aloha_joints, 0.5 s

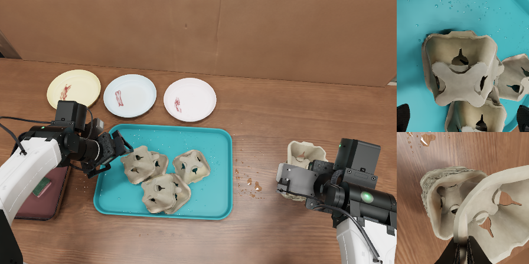R joints -13 70 63 -55 -4 -94, 287 -303 210, 47 -5 -88, 87 -12 47, 8. L joints 2 95 64 -44 26 -31, 346 187 114, 24 -44 -87, 42 -76 50, 86. Camera 51 -42 847, 47 2 -88, 7 -100 2
[0.033, 1.662, 1.118, -0.765, 0.450, -0.540, 0.91, -0.221, 1.215, 1.095, -0.965, -0.068, -1.641, 0.08]

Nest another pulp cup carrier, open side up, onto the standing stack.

[0.034, 1.662, 1.111, -0.765, 0.452, -0.541, 0.91, -0.226, 1.269, 1.076, -0.931, 0.028, -1.731, 0.00]
